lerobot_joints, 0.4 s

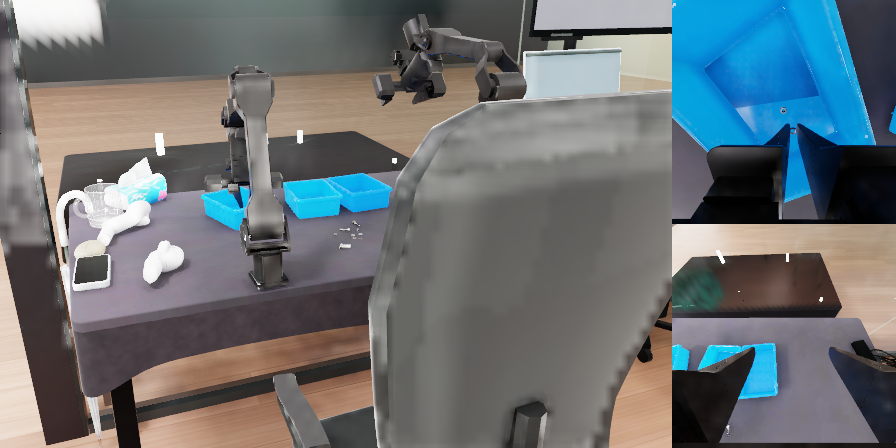R joints 0 70 73 -44 1 1, 354 -235 270, 75 -1 -66, -3 -100 -1, 85. L joints -8 112 78 -56 0 5, 353 185 27, 0 0 -100, -21 -98 0, 6. Camera -1027 516 521, 86 -36 -35, -38 -92 0
{"right_j1.pos": -0.4, "right_j2.pos": 70.3, "right_j3.pos": 72.9, "right_j4.pos": -43.9, "right_j5.pos": 0.6, "right_j6.pos": 1.3, "right_grip.pos": 99, "left_j1.pos": -7.6, "left_j2.pos": 112.2, "left_j3.pos": 78.2, "left_j4.pos": -55.9, "left_j5.pos": -0.1, "left_j6.pos": 4.6, "left_grip.pos": 7}

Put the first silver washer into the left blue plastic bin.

{"right_j1.pos": -0.4, "right_j2.pos": 70.3, "right_j3.pos": 72.9, "right_j4.pos": -43.9, "right_j5.pos": 0.6, "right_j6.pos": 1.3, "right_grip.pos": 99, "left_j1.pos": -7.8, "left_j2.pos": 113.2, "left_j3.pos": 78.4, "left_j4.pos": -55.5, "left_j5.pos": -0.3, "left_j6.pos": 4.7, "left_grip.pos": 25}
